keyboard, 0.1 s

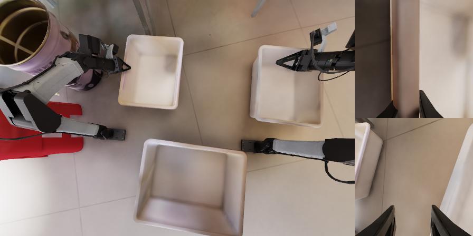R 410 461 280, -59 68 42, 80 56 22, 40. L -310 604 357, 50 81 31, 86 -51 -6, 16. Camera 715, -4 99 11, 100 4 0

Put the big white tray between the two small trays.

R> a9 r1 s2 q1 L> f1 s1 x16
